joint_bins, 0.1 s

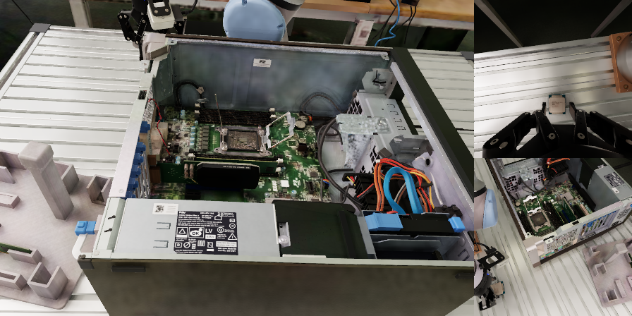R joints -12 -116 155 -130 -90 -94, 86 -239 33, 0 0 -100, 13 99 0, 57. Camera 810 -105 492, -67 7 -73, 2 100 8

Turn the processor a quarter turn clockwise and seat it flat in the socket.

128 129 128 127 128 128 164
